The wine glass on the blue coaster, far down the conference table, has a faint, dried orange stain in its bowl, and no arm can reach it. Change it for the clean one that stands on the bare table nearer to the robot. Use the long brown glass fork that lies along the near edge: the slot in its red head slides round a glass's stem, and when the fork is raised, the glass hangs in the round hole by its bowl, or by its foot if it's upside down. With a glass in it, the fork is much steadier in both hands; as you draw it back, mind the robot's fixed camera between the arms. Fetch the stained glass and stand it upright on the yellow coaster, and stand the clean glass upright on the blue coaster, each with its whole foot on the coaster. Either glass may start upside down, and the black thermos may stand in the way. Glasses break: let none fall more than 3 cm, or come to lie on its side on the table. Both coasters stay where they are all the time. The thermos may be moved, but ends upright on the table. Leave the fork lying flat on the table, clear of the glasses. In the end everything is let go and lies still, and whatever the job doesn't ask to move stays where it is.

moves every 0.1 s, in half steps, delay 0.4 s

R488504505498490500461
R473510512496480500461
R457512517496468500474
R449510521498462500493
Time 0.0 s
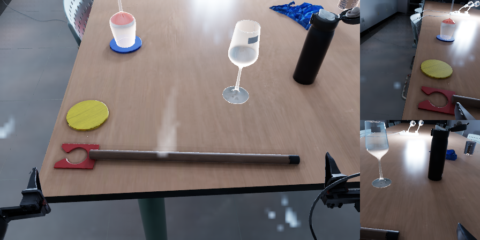C547 R574609332497506600600497503087 L420613325490508599599496510088

R445506523500458500500
R443504521502456500500
R443500521502456498500
R445500521502458496500
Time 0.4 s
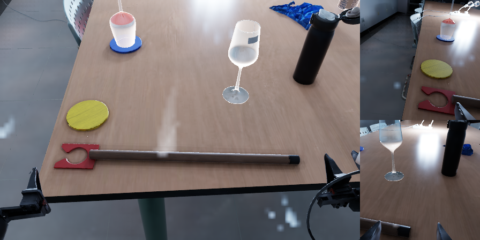C547 R568613335481513597598499520049 L420613325490508599599496510088

R445498523504458496500
R446498523504458496500
R447500521504458496500
R445502521504458496500
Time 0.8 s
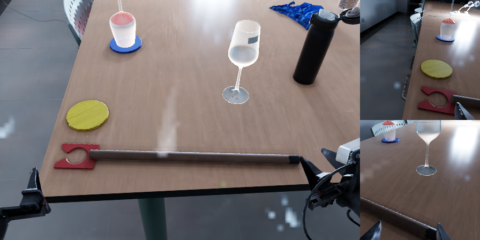C547 R558618338455518588589501545049 L420613325490508599599496510088

R445508519502458496500
R445510519500458496500
R447512517500458494500
R447514517498458494500
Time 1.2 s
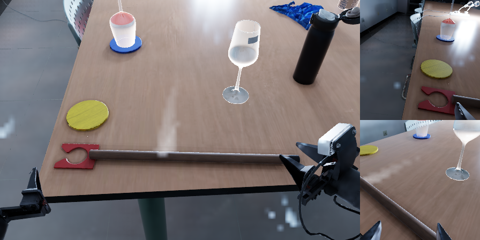C547 R548620343435520573575502566049 L420613325490508599599496510088

R447518515498456494500
R447520513496456494500
R447522511496456494500
R449522509496458494500
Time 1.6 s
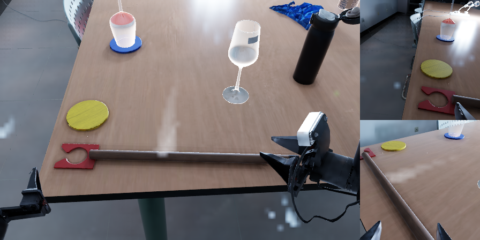C547 R539622347419522554555501583049 L420613325490508599599496510088

R468516502498472498500
R474512498498476498500
R472510502498476498500
R470508502498474498500
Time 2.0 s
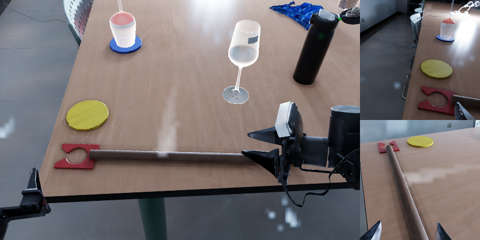C547 R529626351409527530532501595049 L420613325490508599599496510088

R478508497498480498500
R482506497498484500500
R484504497498484500500
R484502497498484500500
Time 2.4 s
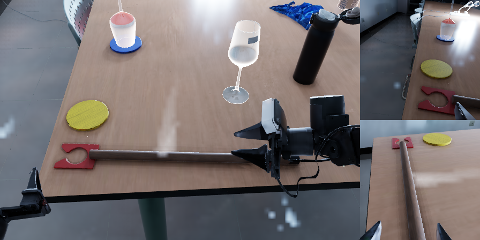C547 R524628353406529517519501598049 L420613325490508599599496510088

R484502495498486500500
R484504495498486500500
R486502497498486502500
R492498494498490502500
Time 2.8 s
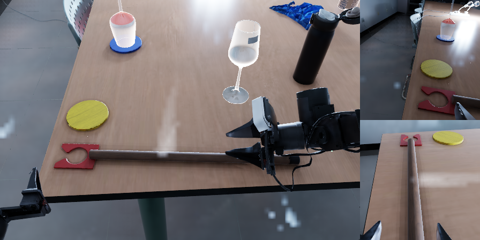C547 R522630354405530509510501599049 L420613325490508599599496510088

R497496492498494502500
R497494492
R496494494
R496494494
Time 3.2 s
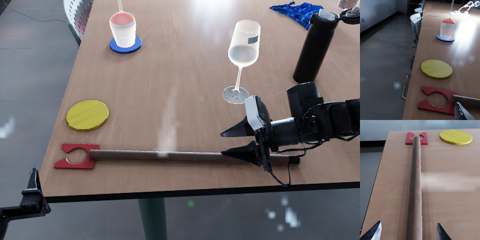C547 R520631355405532504504502600049 L420613325490508599599496510088

R496494494
R498494496
R498496498
hold
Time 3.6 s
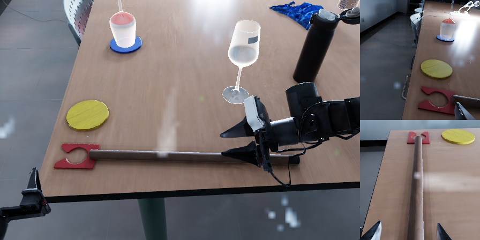C547 R520631355405532503504502600049 L420613325490508599599496510088

hold
hold
R492514503500500494495
R484528507501500486495
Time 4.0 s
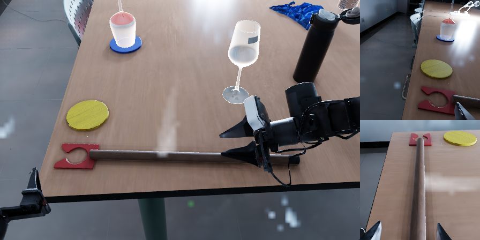C547 R519630354405531502503502600049 L420613325490508599599496510088

R477546511499500478500
R481552513497502476500
R485548513499502478500
R491540509501502484500
R498534506501502488500
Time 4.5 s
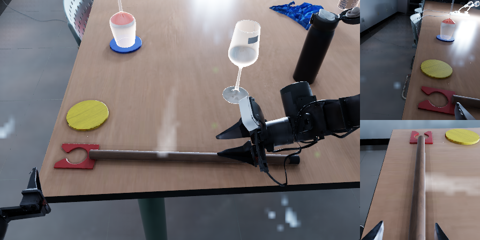C547 R516633355407536500501502600045 L420613325490508599599496510088

R500530504500502492500
R502524506500502494500
R502522506
R502522504
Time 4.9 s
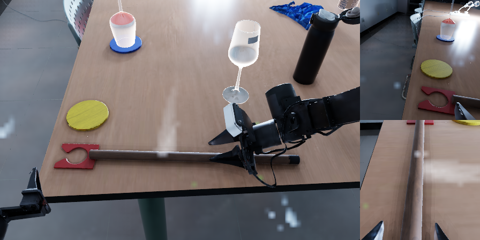C547 R514640356410544500501503600045 L420613325490508599599496510088

R502522504
R502522504
R504518502
R504514502
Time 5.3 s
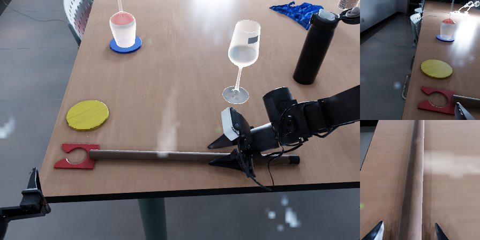C547 R513643356411545500501503600045 L420613325490508599599496510088

R504510502
R504510502
R504510502
R504510502
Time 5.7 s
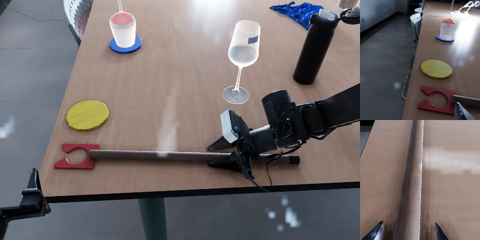C547 R513645356411545500501503600045 L420613325490508599599496510088

R502508500
hold
hold
hold
hold
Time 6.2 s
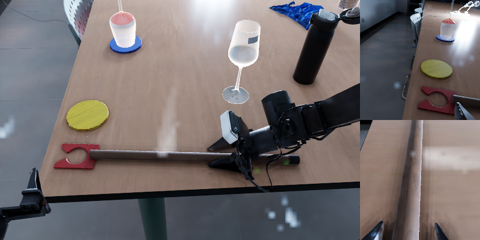C547 R514646356411546500502503600045 L420613325490508599599496510088

R500500500500500500460
R500500500500500500460
R500500500500500500470
R500500500500500500479
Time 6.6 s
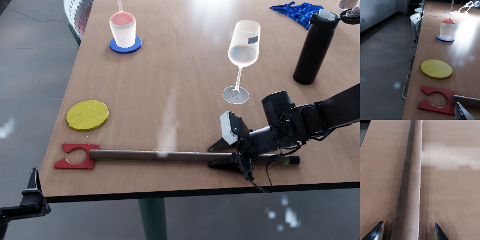C547 R514646356412547501502502600045 L420613325490508599599496510088

R500500500500500500479
R500500500500500500479
R500476500
R500452500
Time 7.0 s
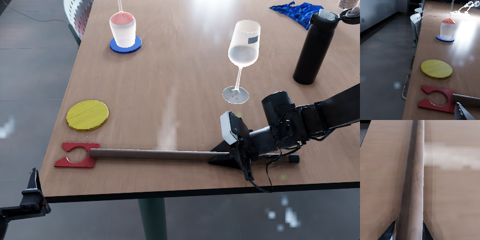C547 R514646356411547500502502600022 L420613325490508599599496510088

R498424504500504500490
R493404510502506504490
R489410521502516506490
R484424529500526506490
R482436539502534504490
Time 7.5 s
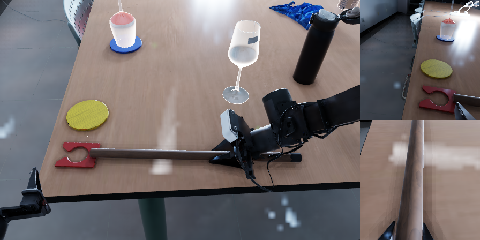C547 R514642356413549502504503600022 L420613325490508599599496510088

R479436545502538504490
R479436549502540506490
R481434551504542506490
R483434551504542506490
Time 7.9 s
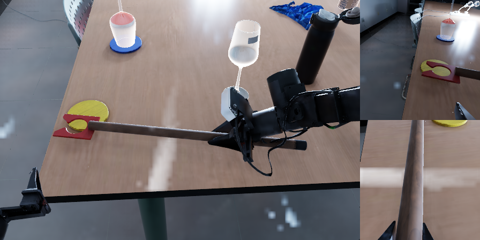C547 R513630361414549514518503598022 L420613325490508599599496510088

R483432553506542506490
R483428555506544506490
R481424555508544506490
R483422555510544507490
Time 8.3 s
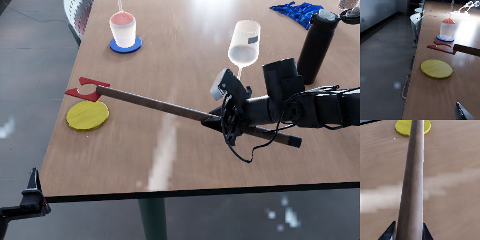C547 R510623369421551535543504590022 L420613325490508599599496510088

R485424553508544504490
R487426553508542504490
R487430553508542506490
R489446543506536504490
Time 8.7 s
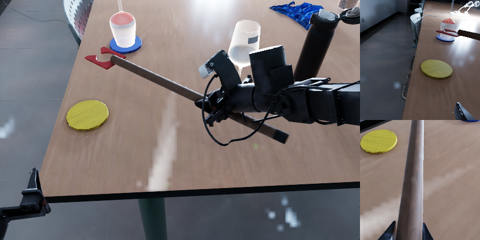C547 R506615378434551555565503576022 L420613325490508599599496510088

R494452536504530504490
R497460522506518504490
R499468514508508504490
R499472510508504504490
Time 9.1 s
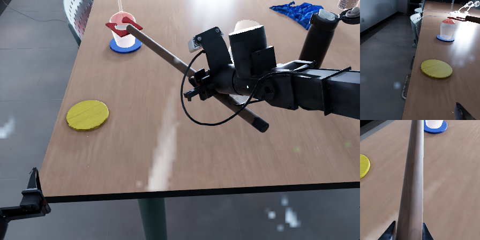C547 R504607386450551570582501557022 L420613325490508599599496510088

R498472508508502506490
R498470508508502506490
R497470510508502504490
R498472508508502504490
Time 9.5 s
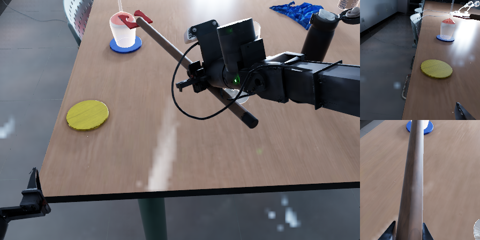C547 R504605388455552573585501552022 L420613325490508599599496510088

R498478506506500504490
R498490502
R500492500
R500494500
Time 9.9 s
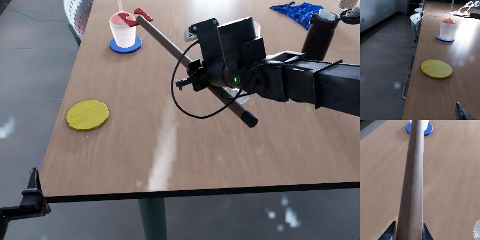C547 R503603389455550574586502551022 L420613325490508599599496510088

R498494500
R498496500
hold
hold
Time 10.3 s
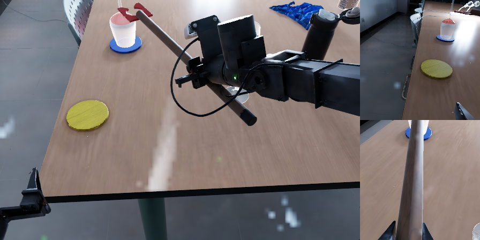C547 R503603389455549574586502551022 L420613325490508599599496510088

hold
R489494515
R478490533
R467496548
R467514552494500496490
R467522552492500494490
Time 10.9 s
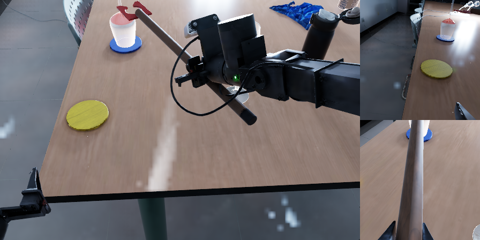C547 R503601390454548575586502551022 L420613325490508599599496510088

R469520550494500496490
R469518548
R469518548
R480506533
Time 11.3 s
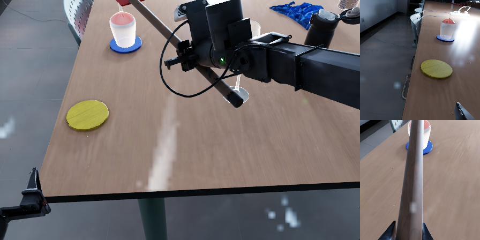C547 R496598400454547575586502551022 L420613325490508599599496510088

R489496517496500496490
R496466504
R498446500
R500446498502500500490
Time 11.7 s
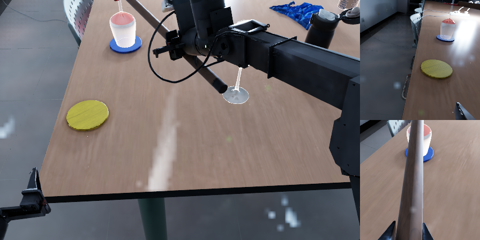C547 R490599410454548575586502551022 L420613325490508599599496510088

R498448502510500505490
R496456504512500507490
R496444506517500509490
R496448506517500509490
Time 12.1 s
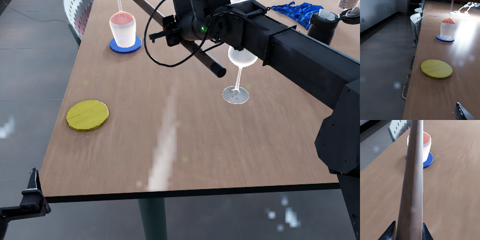C547 R490589410454548575586502551022 L420613325490508599599496510088

R496450506515500509490
R496452506514500507490
R496456506514500507490
R496456506514500507490
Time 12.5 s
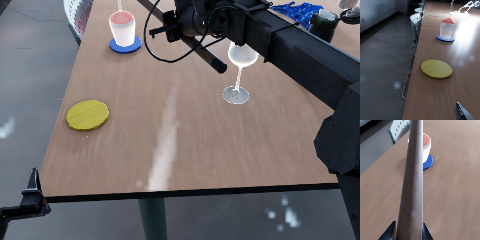C547 R490588410454547575586502551022 L420613325490508599599496510088

R496460506514500507490
R496464504512500507490
R498472502508500504490
R500488500
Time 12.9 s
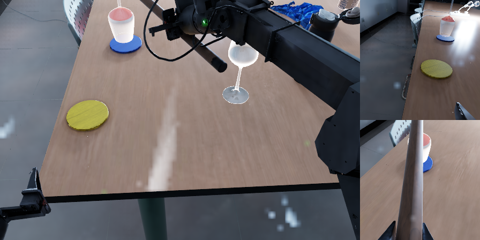C547 R490587410453546576586502551022 L420613325490508599599496510088

hold
hold
hold
hold
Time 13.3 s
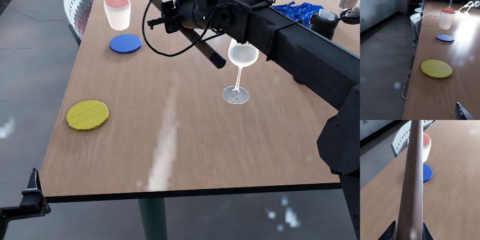C547 R489582411452541578586502552022 L420613325490508599599496510088

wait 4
R501500484
R502500470500496498490
R501496446500494500490
R498490432500490500490
R495486446502492502490
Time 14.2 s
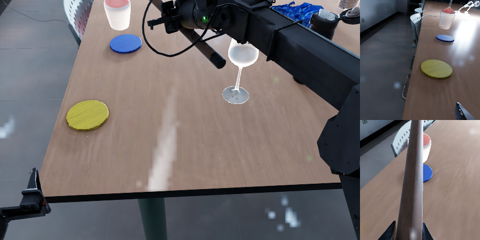C547 R490583410452541577586502552022 L420613325490508599599496510088

R493488445502490502490
R498494438502490502490
R503500426498490500490
R497498454500494500490
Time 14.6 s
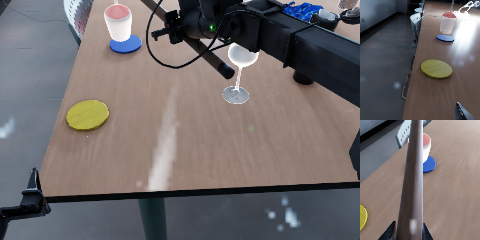C547 R491582399450543575584502555022 L420613325490508599599496510088

R495496452500492500490
R500500440500492500490
R503502426498490498490
R497502452498492500490
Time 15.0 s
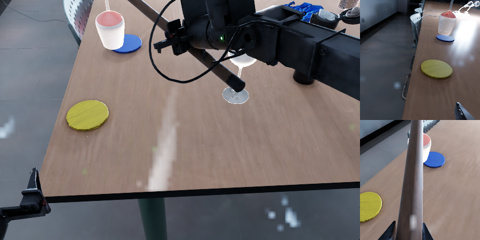C547 R491581387446543572581502559022 L420613325490508599599496510088

R497502452498492500490
R500506440498492498490
R503508426496492498490
R497506452498494498490
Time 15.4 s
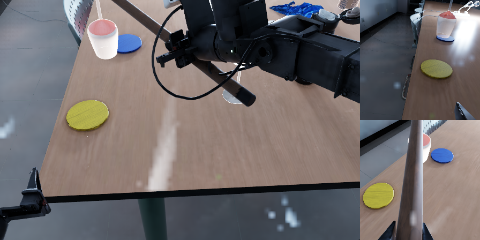C547 R492579375442544569577502563022 L420613325490508599599496510088

R497506452496492498490
R500510440496492498490
R504512428496492496490
R499510450496494498490
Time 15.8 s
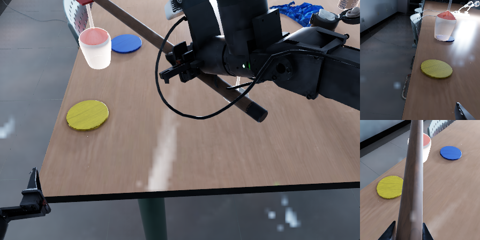C547 R492578363439544566574502567022 L420613325490508599599496510088

R499510458496494498490
R500514460496494498490
R502514460496496496490
R498512466496496496490
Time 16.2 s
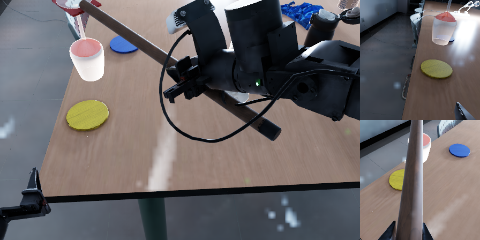C547 R493577352436544563570501571022 L420613325490508599599496510088

R498512474496498498490
R499514482494500498490
R501514486494500496490
R501514488
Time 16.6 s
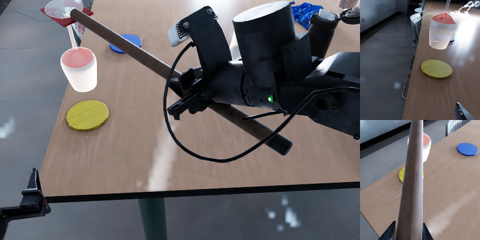C547 R493577344434544560568501574022 L420613325490508599599496510088

R499514486
R499514486
R499514486496498498490
R498514494
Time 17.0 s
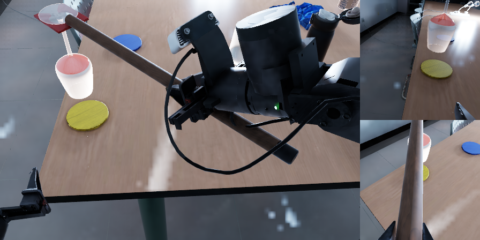C547 R494577340433545559567501575022 L420613325490508599599496510088

R498514500
R496514502
R496514502
R496514502
